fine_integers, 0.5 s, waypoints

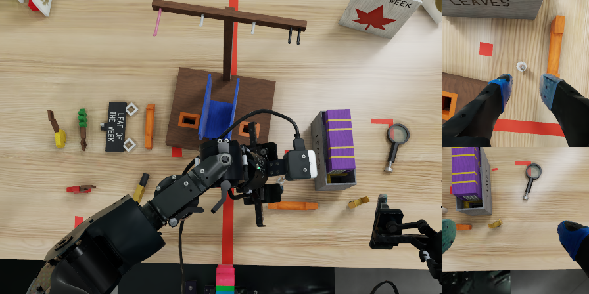R 193 -274 204, 64 -2 -77, -3 -100 0, 95. L 242 -89 73, 4 -50 -87, -100 -8 0, 27. Camera 132 7 822, 22 0 -98, 1 -100 0
19268,-27360,20421,29431,-407,10659,9480,24229,-8885,7296,20114,-18563,5339,2723

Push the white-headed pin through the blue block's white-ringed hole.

19264,-27360,20418,29426,-401,10660,9480,24651,-10010,4602,20149,-18365,5228,2830
